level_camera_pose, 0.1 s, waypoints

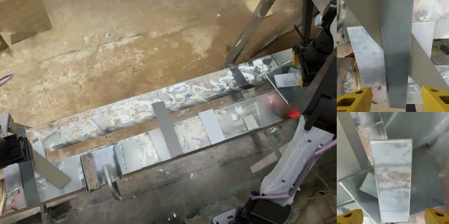R 381 748 433, -3 100 0, 10 0 -99, 60. L -383 731 171, -1 100 -2, 95 2 33, 50. Camera 804, 0 92 38, 100 0 0
R595687358497600500510500401060 L404683293499600498595502533050

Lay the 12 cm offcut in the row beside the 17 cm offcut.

R596689358499600499511499401060 L405686293500600499595501532050
